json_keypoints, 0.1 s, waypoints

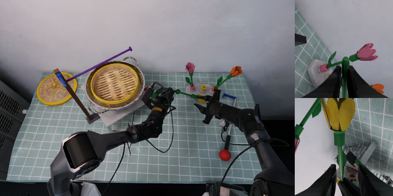R 344 -231 189, 64 50 -58, -76 27 -59, 25. L 396 -106 194, 89 -38 -25, 10 -37 92, 7. Camera -17 -15 849, 50 1 -87, 1 -100 0
{"right": {"points": [267.9, -291.1, 258.6, 361.3, -236.8, 201.9, 327.5, -224.7, 175.4]}, "left": {"points": [289.2, -60.5, 224.4, 397.3, -111.5, 206.9, 394.5, -101.4, 181.7]}}

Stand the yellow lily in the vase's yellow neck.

{"right": {"points": [266.4, -290.2, 257.5, 361.0, -236.9, 201.5, 326.6, -224.5, 173.9]}, "left": {"points": [281.0, -61.8, 216.6, 389.3, -110.2, 195.8, 387.4, -102.6, 177.4]}}
